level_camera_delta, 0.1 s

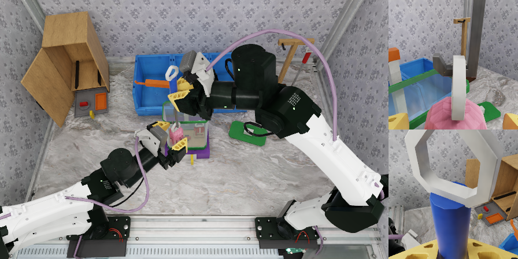R -44 472 356, -94 25 23, 23 -2 97, 16. L -53 661 361, 69 -1 72, 72 -1 -69, 64. Camera 943, 0 87 49, 100 0 0

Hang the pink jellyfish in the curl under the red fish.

R500500500500500500484 L500502500500499501494
